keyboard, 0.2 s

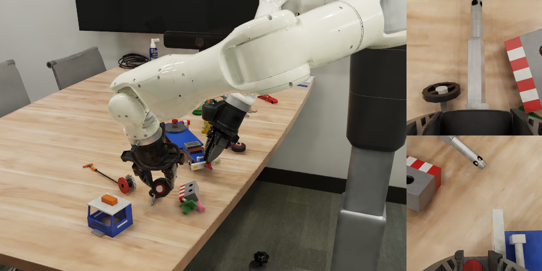R 14 463 964, -46 87 -19, -38 0 93, 12. L -106 475 844, 17 94 28, 96 -8 -28, 46. Camera 529, 0 38 93, 100 1 0

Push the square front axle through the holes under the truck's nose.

R> d13 r1 w7 k1 q3 x12 L> x12
